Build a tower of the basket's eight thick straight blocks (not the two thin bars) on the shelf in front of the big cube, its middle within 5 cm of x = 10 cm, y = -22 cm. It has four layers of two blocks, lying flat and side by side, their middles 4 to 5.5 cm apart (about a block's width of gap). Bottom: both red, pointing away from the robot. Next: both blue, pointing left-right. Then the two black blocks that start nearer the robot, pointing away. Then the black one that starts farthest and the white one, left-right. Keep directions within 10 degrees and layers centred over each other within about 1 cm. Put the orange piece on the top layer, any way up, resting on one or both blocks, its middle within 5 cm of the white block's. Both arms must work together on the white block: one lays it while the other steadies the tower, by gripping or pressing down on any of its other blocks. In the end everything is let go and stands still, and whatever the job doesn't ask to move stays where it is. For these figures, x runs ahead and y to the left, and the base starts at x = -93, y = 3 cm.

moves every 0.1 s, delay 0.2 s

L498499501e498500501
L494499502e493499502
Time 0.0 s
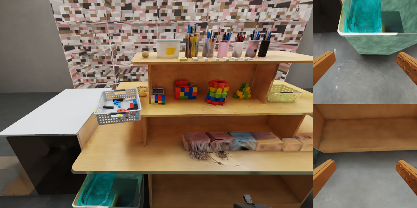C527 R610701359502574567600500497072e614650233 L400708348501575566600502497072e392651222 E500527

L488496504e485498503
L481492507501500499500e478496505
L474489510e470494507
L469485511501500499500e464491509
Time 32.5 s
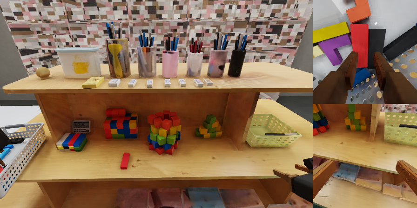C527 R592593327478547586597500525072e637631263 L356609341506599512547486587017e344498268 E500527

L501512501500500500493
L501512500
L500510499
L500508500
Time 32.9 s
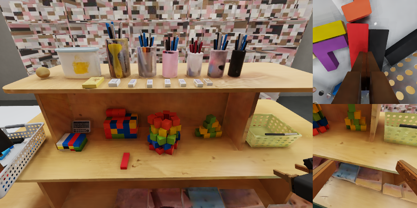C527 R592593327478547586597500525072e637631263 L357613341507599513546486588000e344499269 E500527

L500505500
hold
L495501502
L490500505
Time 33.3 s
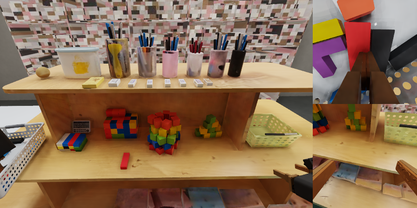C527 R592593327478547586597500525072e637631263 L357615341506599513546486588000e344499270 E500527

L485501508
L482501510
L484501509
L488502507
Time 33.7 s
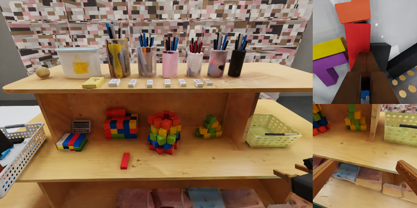C527 R592593327478547586597500525072e637631263 L351615345506599512546486588000e342502271 E500527

L491493504497500504500
L493484501494500509500
L492488501492500514536
L490494502491500517536
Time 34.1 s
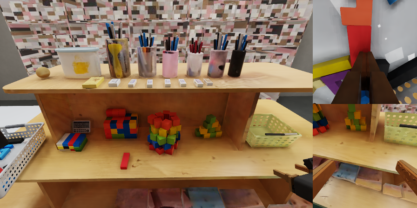C527 R592593327478547586597500525072e637631263 L346612346500600508547493588000e345502275 E500527

L494498501494500510529
L499500501499500502518
L500501500500500500507
hold
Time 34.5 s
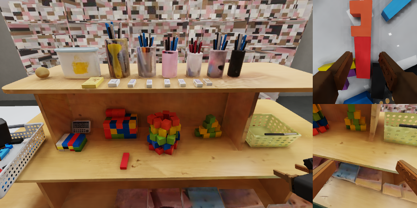C527 R592593327478547586597500525072e637631263 L344610347485599500547507588033e355499281 E500527

hold
L499504498500499500500
L497509496500498500500
L497512496
L498513497500499501500
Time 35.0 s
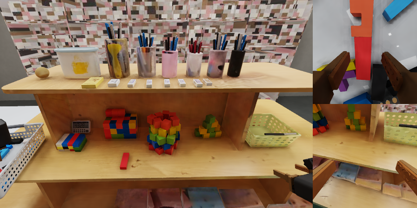C527 R592593327478547586597500525072e637631263 L343611346485599500545507589036e355499281 E500527

L499512498
L500510499
L500506500500500500495
L500502500500500500495
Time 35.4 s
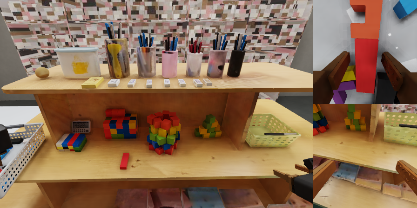C527 R592593327478547586597500525072e637631263 L343616345484599500544507589036e355501283 E500527

L500500500500500500491
L500500500500500500491
L500500500500500500491
L500500500500500500491
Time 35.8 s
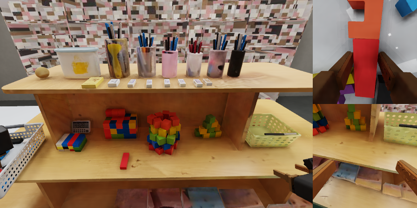C527 R592593327478547586597500525072e637631263 L343617345484599500544507589024e355501283 E500527

L500501500500500500492
L500501499500500500495
L500500499500500500495
L499489500500500500506
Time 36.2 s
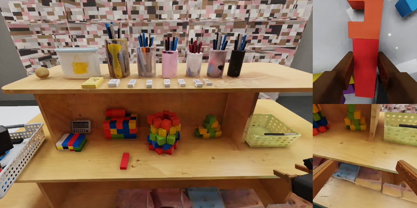C527 R592593327478547586597500525072e637631263 L343617345484599500544507589023e355501283 E500527

L499479500
L503464501
L506451502
L508460503
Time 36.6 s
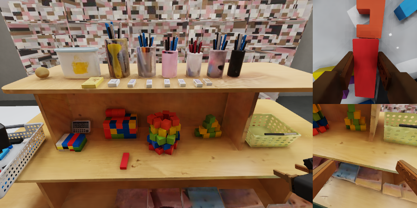C527 R592593327478547586597500525072e637631263 L343609344484599498544508590023e355498280 E500527

L509475503
L505488501
L501497501
hold
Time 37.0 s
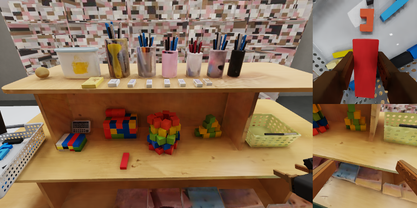C527 R592593327478547586597500525072e637631263 L346597345484599499544508590023e357494276 E500527

hold
L510499501500503500500
L520498502500506500500
L537497504500512500500
L553496506500517500500
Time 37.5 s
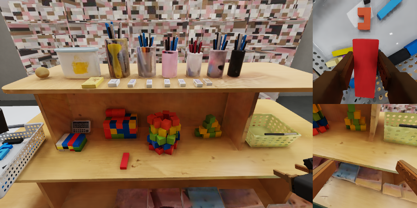C527 R592593327478547586597500525072e637631263 L349596345484599500547507588023e359493276 E500527

L560496507500519500500
L563498506499520500500
L564503505500520500500
L564507505500520500500
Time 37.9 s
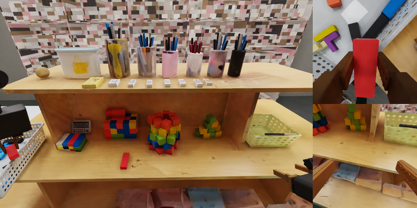C527 R592593327478547586597500525072e637631263 L375594348485599505570507571023e368491278 E500527

L563510504499521500500
L562514503500521501500
L562515503500520500500
L562516502499520500500
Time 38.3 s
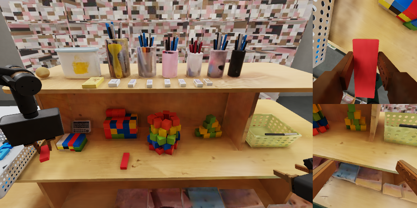C527 R592593327478547586597500525072e637631263 L403598350488599510589507546023e379491284 E500527

L563517503500520500500
L563517503500520500500
L558518505500518501500
L554521508500515501500
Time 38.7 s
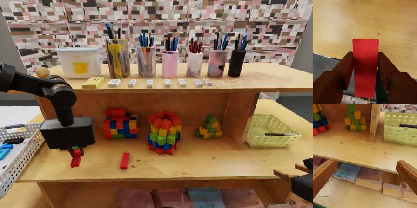C527 R592593327478547586597500525072e637631263 L431605351491599512598507516023e393496292 E500527

L536519508499509500500
L519516508499504500500
L508509505
L502503500
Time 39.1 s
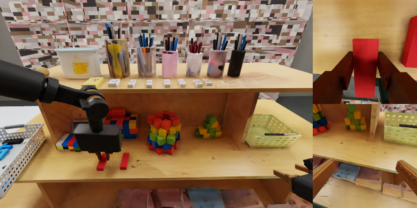C527 R592593327478547586597500525072e637631263 L447612355493599514600507501023e404502298 E500527

hold
hold
L505502507
L510504513
L512507513
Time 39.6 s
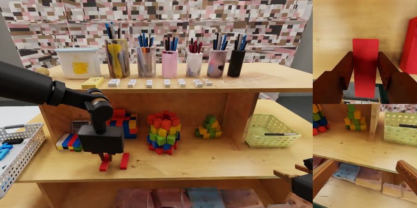C527 R592593327478547586597500525072e637631263 L448613356493599514600507501023e406505300 E500527

L511508513
L506510508
L502512502
L500507500500500500514
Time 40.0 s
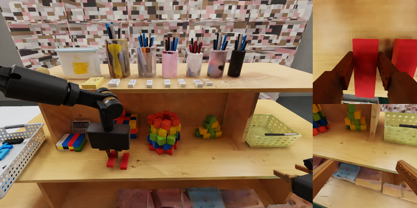C527 R592593327478547586597500525072e637631263 L453616361493599514600507501023e410509303 E500527

L500502499500500500513
L500500500500500500507
hold
hold
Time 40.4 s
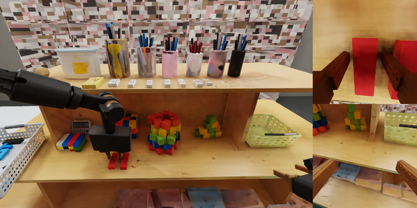C527 R592593327478547586597500525072e637631263 L453618361493599513600507500036e410510303 E500527

hold
L500491500
L499482499
L480477498503499496495
L461475496505499492495
L447477494507498491491
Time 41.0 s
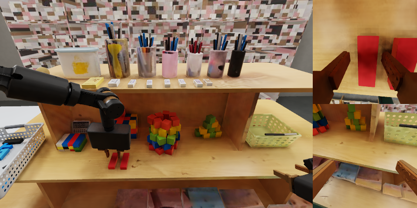C527 R592593327478547586597500525072e637631263 L451614360494599514600506500035e407508301 E500527

L442481493508497490491
L439483493507497490491
L440482493507498489493
L441483492508498489500
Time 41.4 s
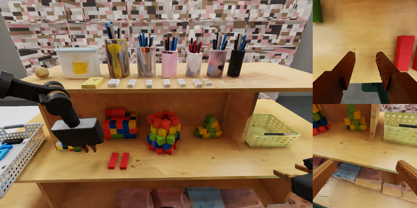C527 R592593327478547586597500525072e637631263 L429605358507597524600492503022e380498291 E500527

L440484493508497488500
L441483493507497489500
L442484492507497489500
L441486498505497488500
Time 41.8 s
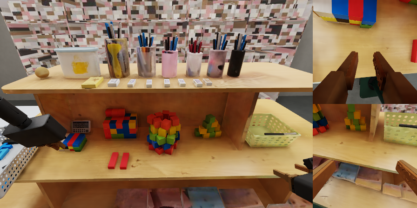C527 R592593327478547586597500525072e637631263 L403598356522591535597476503017e348501274 E500527

L442487503503497487500
L442493513499497487500
L444497520495497488500
L448507528492497489500
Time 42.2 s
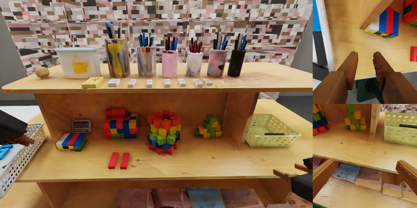C527 R592593328477547585597500525072e637631263 L374592357537584540590457505017e324519260 E500527

L453515534489497489500
L475532533490497493500
L497546530493499496500
L506537517496500498500
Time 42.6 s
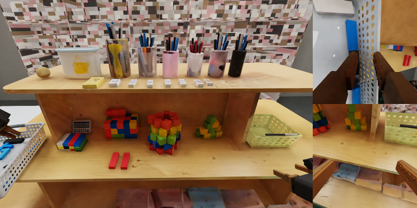C527 R592593327478547586597500525072e637631263 L356598371549582531582445515017e326528271 E500527

L508526508e500520510
L506511503e496515502
L502505499
hold
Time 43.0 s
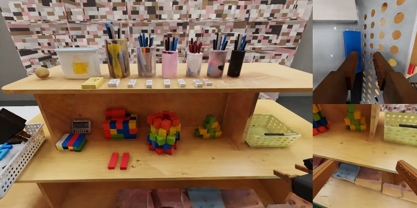C527 R592593327478547586597500525072e637631263 L360608376550582528581444517017e330533281 E500527

hold
hold
hold
L501505502500500500484
L503509503500500500484
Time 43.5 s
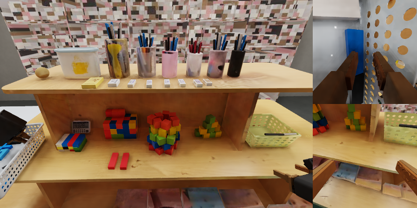C527 R592593327478547586597500525072e637631263 L359609376550582528581444517017e329535281 E500527

L504511502500500500493
L504511502e498512501
L502509500e497513500
L501508499
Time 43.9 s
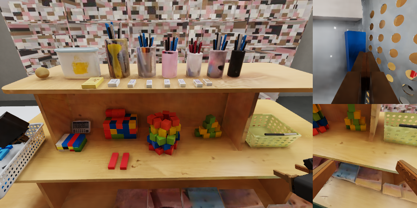C527 R592593327478547586597500525072e637631263 L361612377550582528581444517000e329536282 E500527

L500504499
L499502499
L493502498
L487501498
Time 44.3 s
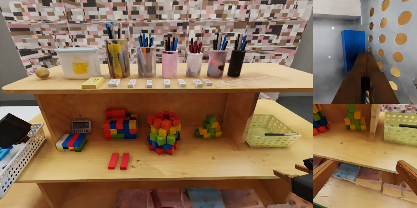C527 R592593327478547586597500525072e637631263 L361613377551581529581443517000e328539281 E500527

L482501496e495511497
L478502495e494513496
L477502494
L478502492
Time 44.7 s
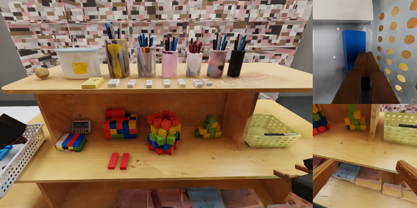C527 R592593327478547586597500525072e637631263 L356613376551581529581443516000e327541281 E500527

L482502492
L486501493
L492494496499500504500
L499486499499499507500
